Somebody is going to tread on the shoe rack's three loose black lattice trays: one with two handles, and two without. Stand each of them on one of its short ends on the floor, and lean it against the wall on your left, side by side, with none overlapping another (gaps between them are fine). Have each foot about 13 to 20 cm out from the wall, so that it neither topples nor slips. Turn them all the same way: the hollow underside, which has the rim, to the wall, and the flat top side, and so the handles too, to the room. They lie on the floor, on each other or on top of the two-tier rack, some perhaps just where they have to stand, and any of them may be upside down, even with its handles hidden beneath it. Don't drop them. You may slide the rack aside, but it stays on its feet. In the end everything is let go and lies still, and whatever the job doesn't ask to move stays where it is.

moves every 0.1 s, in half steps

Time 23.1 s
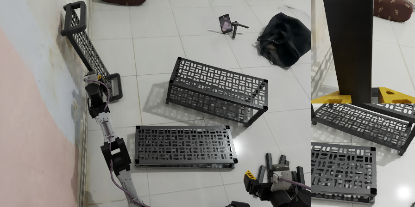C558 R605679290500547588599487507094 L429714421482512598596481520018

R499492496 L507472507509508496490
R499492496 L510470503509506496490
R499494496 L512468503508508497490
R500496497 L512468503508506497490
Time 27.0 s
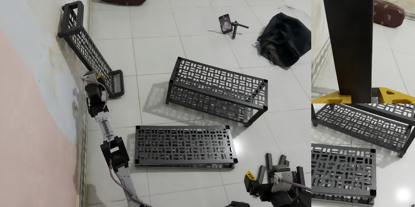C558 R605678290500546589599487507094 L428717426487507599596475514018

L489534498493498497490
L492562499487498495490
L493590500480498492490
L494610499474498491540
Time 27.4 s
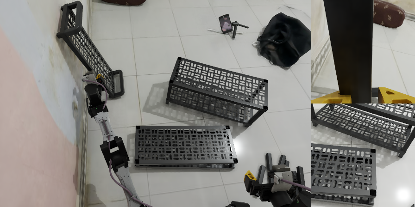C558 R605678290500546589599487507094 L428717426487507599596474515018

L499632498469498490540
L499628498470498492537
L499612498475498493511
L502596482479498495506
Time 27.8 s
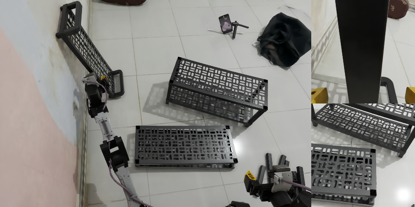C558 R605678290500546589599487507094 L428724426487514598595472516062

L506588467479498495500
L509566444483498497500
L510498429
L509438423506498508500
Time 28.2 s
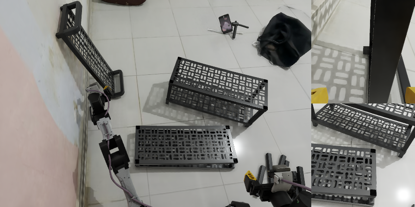C558 R605678290500546589599487507094 L430740420488524596593470519062

L507416424513498511500
L531446436507496503493
L557490449497496492493
L575518457491496484495
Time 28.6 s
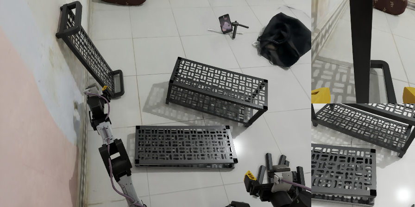C558 R605678290500546589599487507094 L434727410487515598594470517058

L589522459490494480500
L594512460493494480500
L563500467496492488500
L554498462496490488500
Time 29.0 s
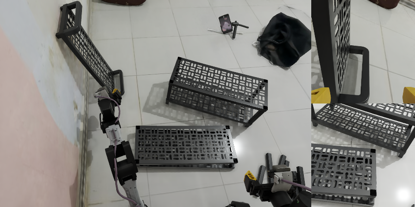C558 R605678290500546589599487507094 L448728406489518598591461517058

L558508454495490486500
L573512448494490482500
L558510461496492488500
L557508457496492488500
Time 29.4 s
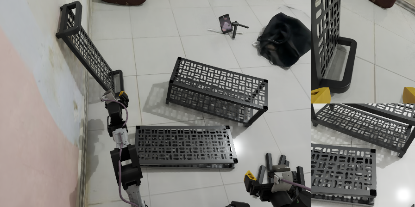C558 R605678290500545589599487507094 L458728402489518598587454518058

L557514449495490486500
L571518442494490485500
L555512456495492489500
L552512453496492488500
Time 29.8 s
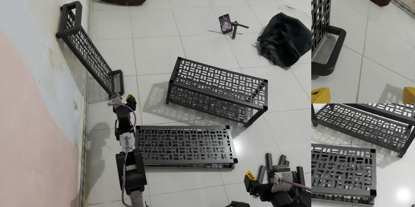C558 R605678290500545589599487507094 L468728397490519598583448519058

L552518446496490488500
L568522437495490486500
L551518451495492489500
L547518449495492489500
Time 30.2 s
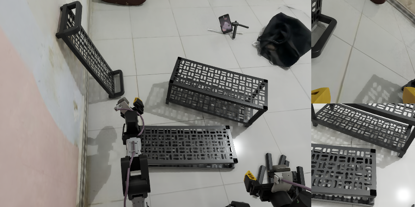C558 R605678290500545589599487507094 L479728391491519598579442519058

L548520444496490488500
L564526435495492486500
L547522449496492491500
L542522445495492489500
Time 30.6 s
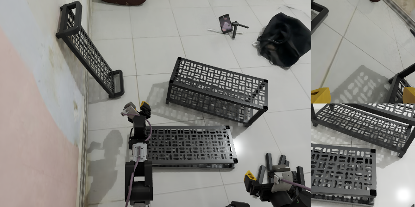C558 R605678290500545589599487507094 L488728385492518598575436518058

L545526439495490489500
L560528430495492486500
L542524445496492491500
L535528443496490491500
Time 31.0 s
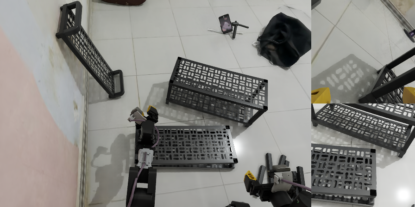C558 R605678290500545589599487507094 L498728379493518598570430517058

L538530436495490489500
L555534426495492486500
L534526444496492491500
L528530443496490491500
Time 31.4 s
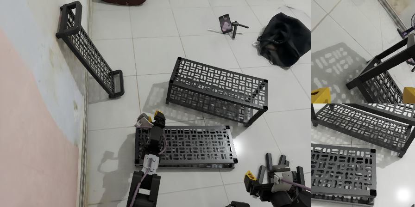C558 R605678290500545589599487507094 L508728373495517598565425516058

L532534435495490489500
L550536422493492487500
L529530440494492492500
L523528439496490491500
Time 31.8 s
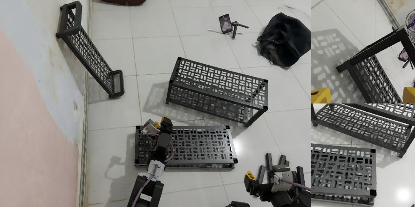C558 R605678290500545589599487507094 L517729365497516599558420515058

L526532433496492491500
L543536420496494488500
L520532439495492493500
L517532438495490493500
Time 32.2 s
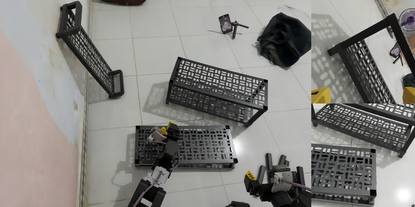C558 R605678290500545589599487507094 L526730358500515599552416513058

L520532432496490491500
L536532420497494490500
L513530439495492493500
L507530438495492493500
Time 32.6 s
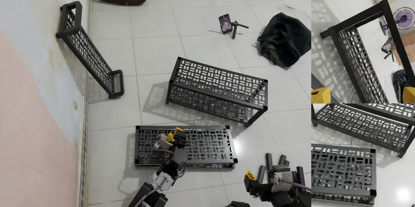C558 R605678290500545589599487507094 L535730350503513599545411511058

L514530431497492492500
L530532417497496490500
L509532440497492495500
L501532440497490495500
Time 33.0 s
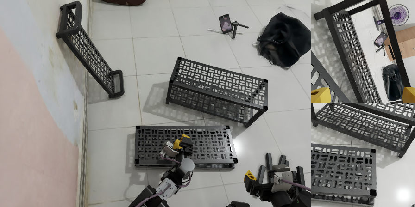C558 R605678290500545589599487507094 L543731341506512599538408508058

L508532433497492492500
L521536419497496490500
L501532440497492495500
L498538442497492495500
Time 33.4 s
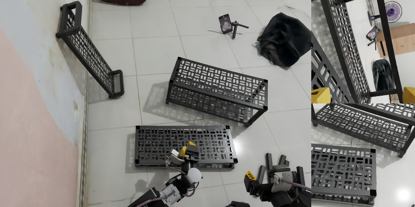C558 R605678290500545589599487507094 L551731331510509599527404506058

L503544436495494493500
L517552424494498492500
L499554447493494500500
L497562451493492500500
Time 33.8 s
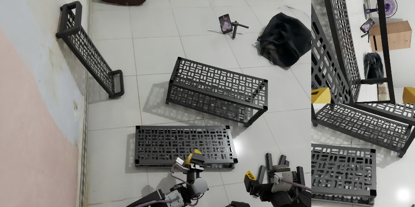C558 R605678290500545589599487507094 L558732322514508599517402505058

L502568447492494496500
L516578437491498494500
L497564455494496499500
L493570466493492497500
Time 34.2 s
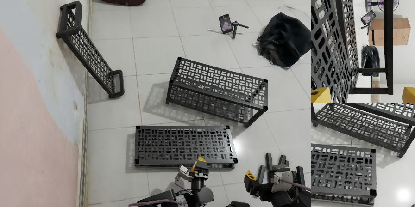C558 R605678290500545589599487507094 L564738315518509598509401507058

L491576474494492499500
L496582473493494500500
L494570477493494500500
L488550484496492501500
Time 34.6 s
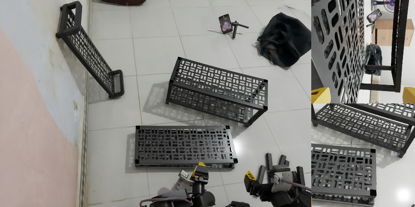C558 R605678290500545589599487507094 L567748312518512598503401511058

L486540490497492500500
L482538496498490504500
L480540497497492507500
L480536497499492508500
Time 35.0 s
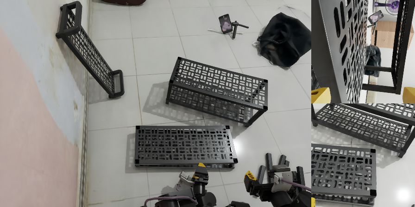C558 R605678290500545589599487507094 L569752312518512598498401513058

L479536498499492508500
L479534498499492508500
L477534499497492510500
L476530497498492511500
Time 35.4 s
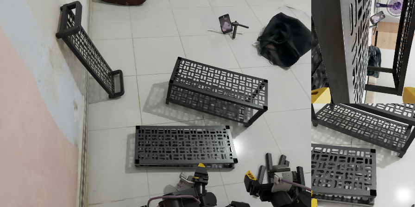C558 R605678290500545589599487507094 L569755312517513598496401514058

L474526499499492513500
L473524497500494514500
L473520497500494514500
L472520495500494514500
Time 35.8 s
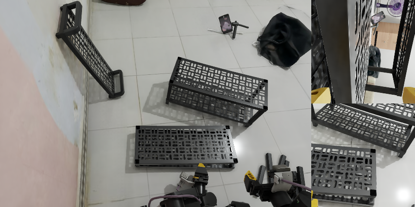C558 R605678290500545589599487507094 L570755312517513598495401514058

L472520495500494514500
L472520495499494516500
L470520497500494517500
L470518497500494514500
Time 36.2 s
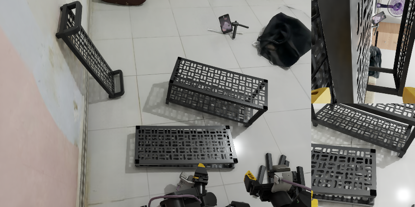C558 R605678290500545589599487507094 L570756312517513598495401514058

L473516497500494514500
L472518495500494517500
L472518495500494517500
L472518495502494516500
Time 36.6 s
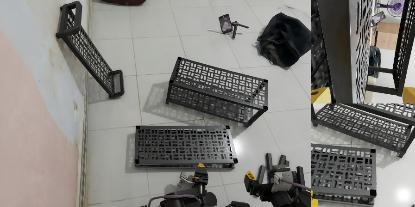C558 R605678290500545589599487507094 L570756312517513598494401514058

L472518495500494514500
L470520497500494517500
L470520497500494517500
L470520497500494517500
L470520497500494517500
L472520495500494517500
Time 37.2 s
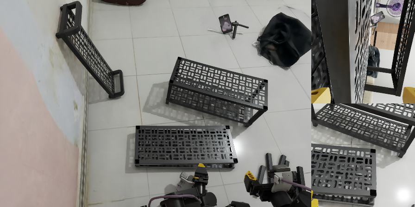C558 R605678290500545589599487507094 L570755312517513598493401514058

L472520495500494517500
L472520495500494517500
L473520497500494517500
L473520497500496517500
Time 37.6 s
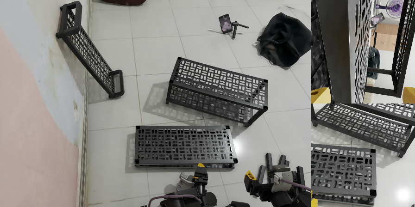C558 R605678290500545589599487507094 L569755312516513598494401514058

L475518496499496516500
L475518496499496516500
L475518496499496516500
L478514496499496513500
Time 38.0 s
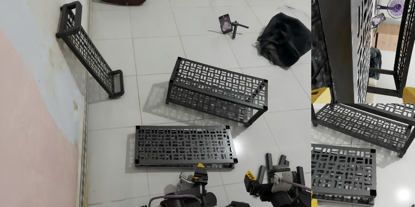C558 R605678290500545589599487507094 L569756312516513598496401514058

L478514496499496513500
L478512496501496512500
L478512496501496512500
L478512496501496512500
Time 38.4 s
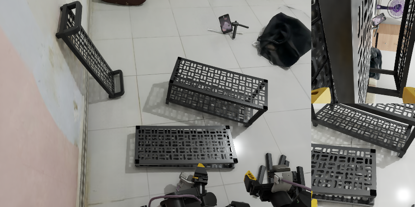C558 R605678290500545589599487507094 L569756312516513598496401514058

L476514497501496512500
L476514497501496512500
L475516496500496514500
L477518495499496516500
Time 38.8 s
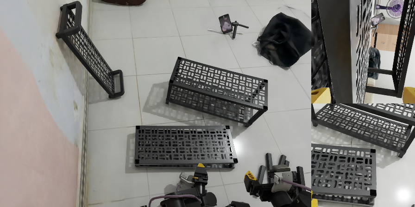C558 R605678290500545589599487507094 L569756312516513598494401514058

L475516496499496516500
L476516497500496514500
L478512496501496512500
L478514496501496512500
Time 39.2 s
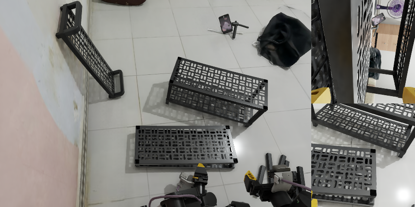C558 R605678290500545589599487507094 L569756312516513598495401514058

L478514496500496514500
L476514497500496514500
L476522497500496514500
L476530500500496514500
L476534505499496516500
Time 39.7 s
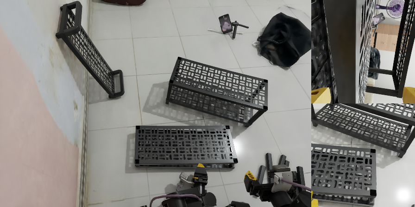C558 R605678290500545589599487507094 L569757312516513598494401514058

L477534509500498517500
L477524516500498514500
L480524520499498516500
L482518523497498517500
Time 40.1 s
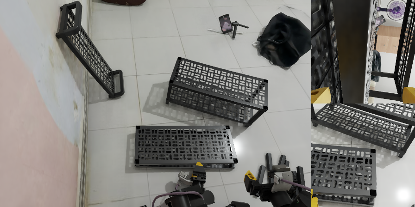C558 R605678290500545589599487507094 L568759315515512598495401513058

L486514525499500516500
L488510528499500513500
L488510528498502514500
L489510525498502514500
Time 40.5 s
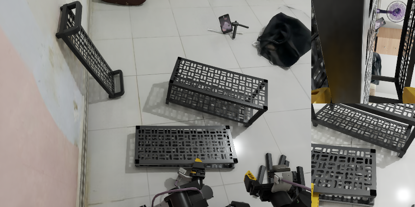C558 R605678290500545589599487507094 L567759320514513598495401513058

L492508523499502513500
L493508517499502513500
L492510513499502513500
L490514507498502514500
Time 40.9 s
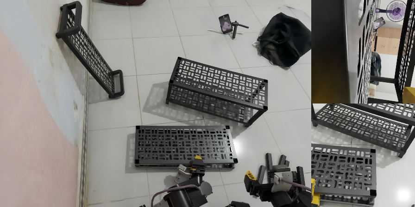C558 R605678290500545589599487507094 L567758323514512598496401513058

L490514503498502514500
L490514500498500511460
L488514501498500511460
L488514501498498511462
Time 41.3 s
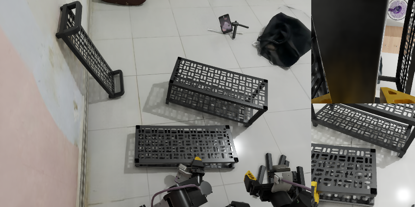C558 R605678290500545589599487507094 L568758323515513598497401513020

L487512499498498511479
L487512499499498508481
L487514499497498507482
L487514499497498507482
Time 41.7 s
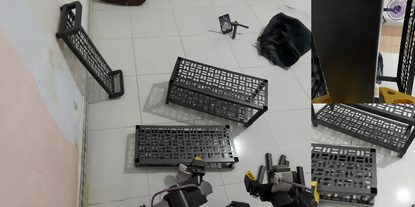C558 R605678290500545589599487507094 L568758323515512598499401513019

L487514499497498507490
L487514499497498507490
L486500498499498506490
L486486498503498505490
L486458498509498506490
L484432499511498505490
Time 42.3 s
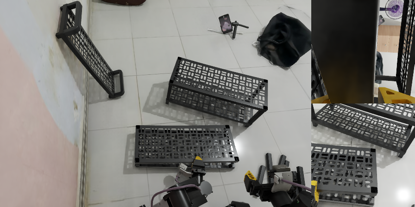C558 R605678290500545589599487507094 L568757324515511598501401511018

L483410497514498502490
L480398497517498503484
L479396495517496510484
L477400495517496513484
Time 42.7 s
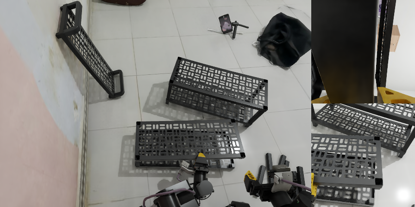C558 R605678290500545589599487507094 L569740324516502599495400503017

L478432496512496513490
L480462497508496514490
L483488497503496515490
L483490497503496510490
